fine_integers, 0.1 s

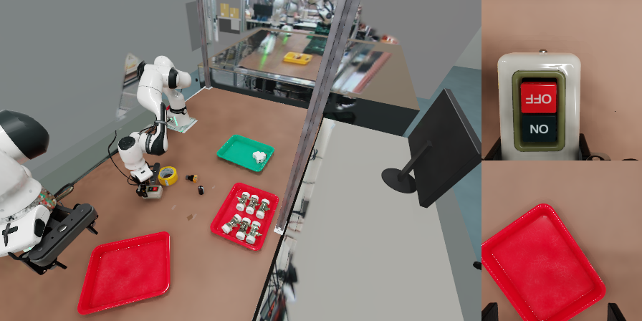R 548 -531 426, 3 1 -100, 7 -100 -1, 89. L 269 -147 50, -6 -1 -100, 49 -87 -2, 60. Camera 1007 -563 968, -29 65 -70, 91 42 2
54830,-53105,42599,-31320,-1099,-427,8880,26899,-14674,5048,-30303,-7900,904,6037

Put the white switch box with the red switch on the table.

54829,-53103,42603,-31320,-1100,-428,8880,27968,-15060,4584,-30337,-8188,46,2029
